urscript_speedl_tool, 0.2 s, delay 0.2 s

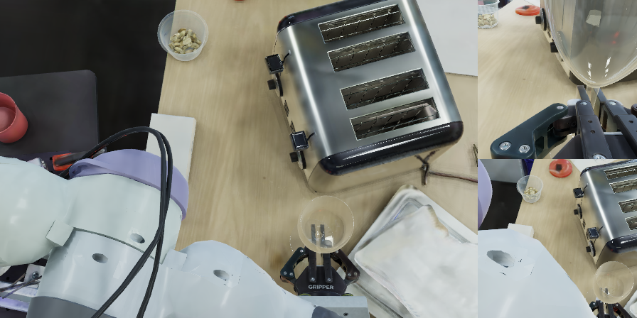R 132 1090 145, 2 31 95, 100 -3 -2, 10. Camera 1153, 0 97 24, 100 0 0

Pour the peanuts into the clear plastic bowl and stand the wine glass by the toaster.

speedl(in_tool([0.000, 0.000, 0.000, -0.02, 0.02, -0.02]), a=5)
rq_move(255)
